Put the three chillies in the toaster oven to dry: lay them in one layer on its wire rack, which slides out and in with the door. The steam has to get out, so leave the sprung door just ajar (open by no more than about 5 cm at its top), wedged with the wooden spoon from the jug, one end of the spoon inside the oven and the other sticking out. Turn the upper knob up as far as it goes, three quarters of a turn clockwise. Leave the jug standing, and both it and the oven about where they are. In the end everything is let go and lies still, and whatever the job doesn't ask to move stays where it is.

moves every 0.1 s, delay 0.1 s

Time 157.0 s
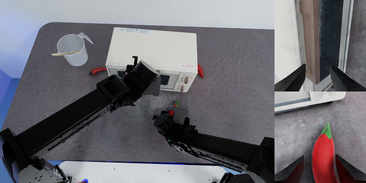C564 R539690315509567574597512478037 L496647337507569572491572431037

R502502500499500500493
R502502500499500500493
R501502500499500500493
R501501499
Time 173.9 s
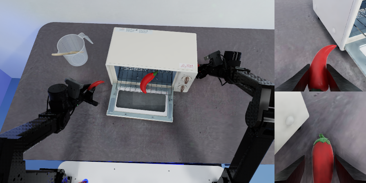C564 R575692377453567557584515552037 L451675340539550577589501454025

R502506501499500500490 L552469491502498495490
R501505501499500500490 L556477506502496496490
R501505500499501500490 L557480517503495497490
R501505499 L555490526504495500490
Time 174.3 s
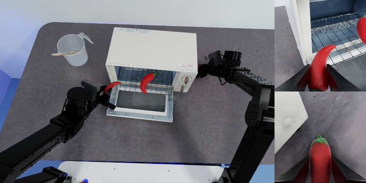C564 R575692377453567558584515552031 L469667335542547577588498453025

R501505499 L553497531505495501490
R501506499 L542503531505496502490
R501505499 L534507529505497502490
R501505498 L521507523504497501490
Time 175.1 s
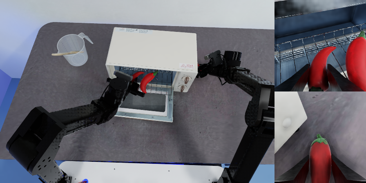C564 R575692378453566558584515552031 L495672351535544583591504459028

R500503498 L503496500
R500503498 L503495501
R500503498 L503495501
R500503498 L502495501
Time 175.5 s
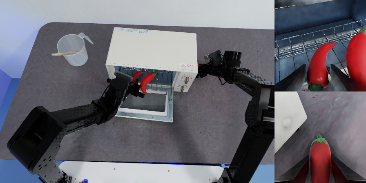C564 R575692378453566558584515552031 L495674350535546582591504459037

R500503499 L502496501
R500502499 L501496501
R500502499 L501497501
R500502499 L501498501
R500502499
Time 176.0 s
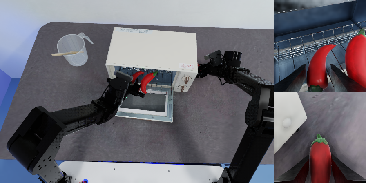C564 R575692378453566558584515552031 L495673351535545582591504459037

R500502499
hold
R501502499
R504488486499502500490 L495485491500499500500
R506474472498503500490 L489470481500498500500
R511470454498507502490 L473464474499494499500
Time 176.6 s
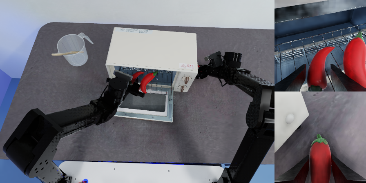C564 R576691373454568557585516550031 L495668349536544582591503459037

R513467447502510504490 L459471472497489500500
R511470444505513505490 L445481479496486500505
R507474445506514504490 L437487487497484500505
R497476445506515504490 L433491495497485501505
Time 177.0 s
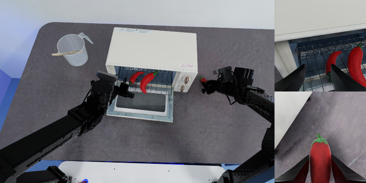C564 R579686348461571559591521535031 L480654341527542586595500470039

R490475446507516504490 L435489499498486502500
R474471453508514502490 L436487502498488502500
R463469460508513500490 L438487502498490502500
R452467471509511498490 L440485503498491502500
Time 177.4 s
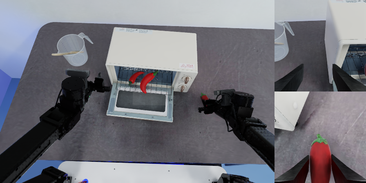C564 R572682325473570566596521518031 L455648342510543590599500489043

R447468476508510496490 L441481504499491502500
R443467487507511496490 L444480503499492501505
R442466495506513496490 L446481501498493501505
R441465512507520499490 L456483500498495500500
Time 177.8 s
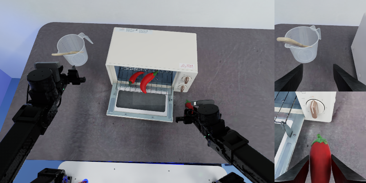C564 R551675315487570570599509510031 L432639345498543590600500502046

R443468524507525501490 L464485500499496500500
R457478543508532505490 L481494499
R471485555508537507490 L494499499
R488496555508534508490 L500501499
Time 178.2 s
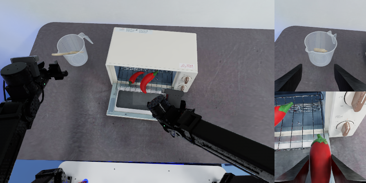C564 R532668326514566574598504479031 L420634346493543590600500508047

R499503549509528508490
R505506535507518508490
R502506524506511507490
R498503513503504507514
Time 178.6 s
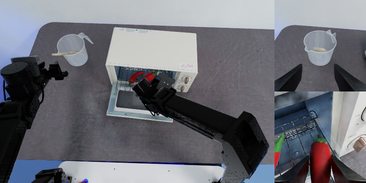C564 R531672341535560572586510450031 L420635346493544590600500507047

R497502506501501506513
R496500503500499505509
R496493504502500504500
R496492504502500504500
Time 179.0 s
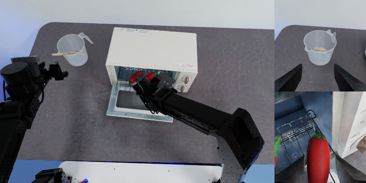C564 R532675342536561571585511448042 L420635346493544590600500507047

R496492504502500504500
R496492504502500504500
R497494503501500503500
R499496502
hold
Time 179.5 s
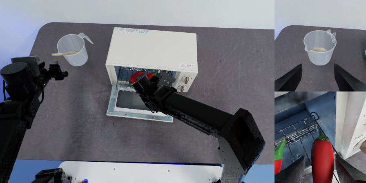C564 R531673343534561572584514448042 L420635346493544590600500507047

hold
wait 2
R496485488498494495500 L500508514
R492471477496488489500 L500515528
R491473467494479482500 L498519537
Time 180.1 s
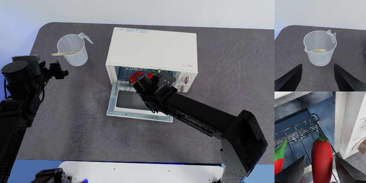C564 R530670341532561572586513451042 L420637349494544589600500507047

R493485464493473475500 L497516538
R498498466493469472500 L497510532
R498504470495467473500 L498507525
R500503472495466476500 L498503514502499500460
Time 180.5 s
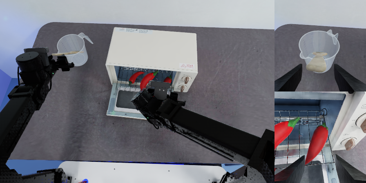C564 R528664328523560576597484483042 L420644361494545589600501506047

R501502471493465479500 L498500506501499500460
R501506469492466477505 L499499502501499500466
R500513467493468473505 L499500501500499500476
R499519468494470470500 L499499501500499500476
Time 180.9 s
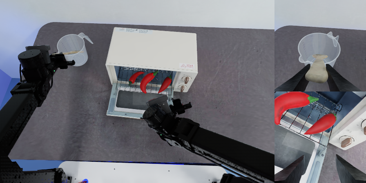C564 R529664319509563577590462521044 L420645364494545589600501506024

R499520470495472469500 L499500501500499500476
R499521472496473469500
R501522473497473468500
R502522477498474468500
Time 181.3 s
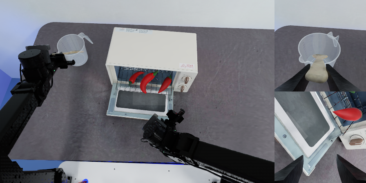C564 R529672307505567574551435556047 L420644364494545589600501507024

R501523481499474468500
R501525495499479473500
R502527507499484479500
R501518518500494493500
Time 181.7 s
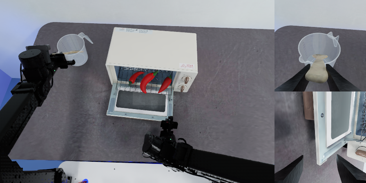C564 R529681302509568573506426567047 L420644364494545589600501507024

R500510523501501503500
R498504515501503506500
R498503505500501503500
R498502500
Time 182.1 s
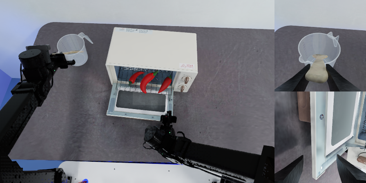C564 R530684308510567574506426567047 L420644364494545589600501507024

R498502499
R498501499
R498501500
hold
hold
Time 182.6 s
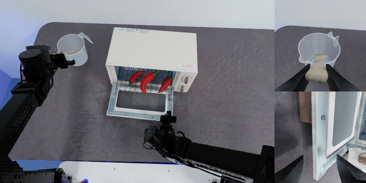C564 R530685308509567573506426567047 L420644364494545589600501507024

hold
hold
L501484494
L501468488
L503450480
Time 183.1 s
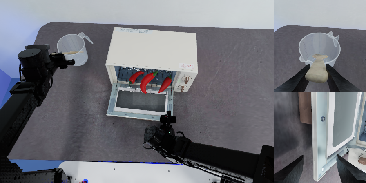C564 R529685308509567573506426567047 L420641363493545589600501507024

L505443475501501500490
L508445470500502500490
L510447467499503500490
L518456461498506502490
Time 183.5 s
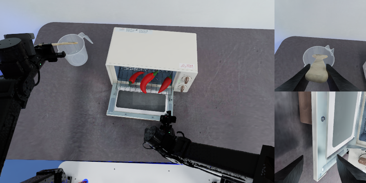C564 R529685308509567573506426567047 L421621356493542591600501507024

L526463456499509503490
L534484451497513505490
L539501448496515506490
L539512444491516506490
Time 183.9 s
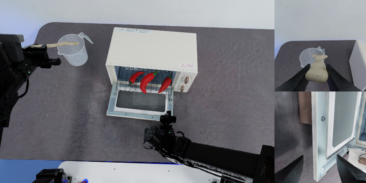C564 R529685308509567573506426567047 L430604337501540591600506496024

L535516441487515505490
L535512441486516503490
L537507442487518501490
L543506453494519497490
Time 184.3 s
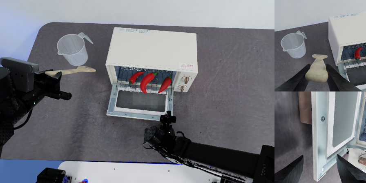C564 R529685308509567573506426567047 L444607315517553583596509474024

L548508462500520494490
L542508478505516491490
L533506490507511490490
L518501498505505493490
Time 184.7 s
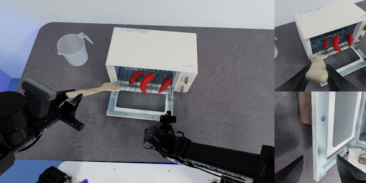C564 R529685308509567573506426567047 L459610302539552576588504453024

L507498499503502496490
hold
hold
hold
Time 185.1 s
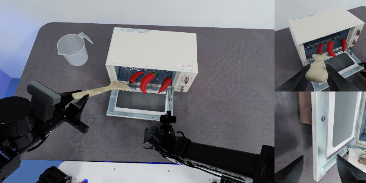C564 R529685308509567573506426567047 L464610302545546577586502449024

hold
hold
hold
hold
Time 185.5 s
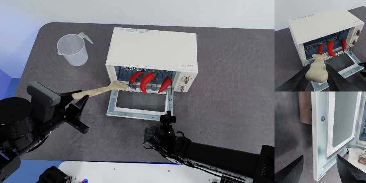C564 R529685308509567573506426567047 L463610301545546577586501449024

hold
R500491500501500500483 L504502504500498500490
R500482501502500500483 L506504509500495500490
R501473504503500499486 L507506514500492500490
R501469506504500499494 L508507517500491500490
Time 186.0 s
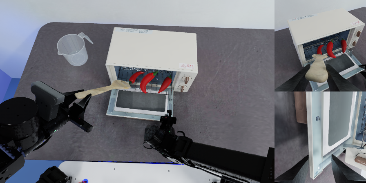C564 R529682308508568573506426567031 L465611303543546578587501451024

R502465511505500499500 L508506518501491500490
R502463515507501499500 L508506518501491500490
R503463519508502499500 L508505518501491500490
R504463521508503500500 L509506518501491499490
